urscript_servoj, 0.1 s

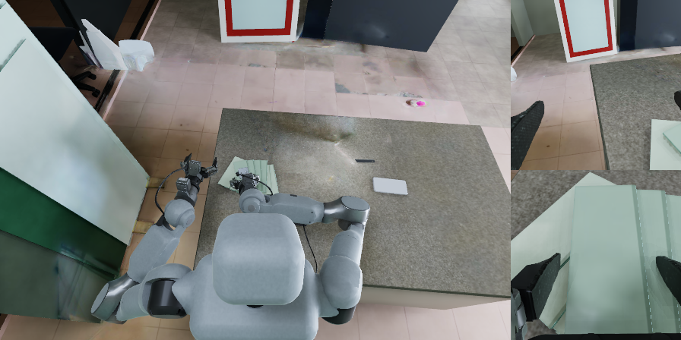R joints -1 66 -54 110 102 -17 79, 532 54 40, 72 12 -69, 22 -97 6, 82. L joints 64 -47 -21 -131 -51 32 -29, 545 214 187, 96 -14 -25, -14 -99 -1, 100. Camera -100 9 1149, 52 -1 -86, 2 -100 2
servoj([-0.0186, 1.1572, -0.9442, 1.9114, 1.7885, -0.2991, 1.3844]) # right
rq_move(46) # right
servoj([1.1151, -0.8230, -0.3585, -2.2883, -0.8946, 0.5629, -0.4990]) # left
rq_move(0) # left

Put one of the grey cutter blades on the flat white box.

servoj([0.0002, 1.1563, -0.9254, 1.9332, 1.8207, -0.3111, 1.4109]) # right
rq_move(45) # right
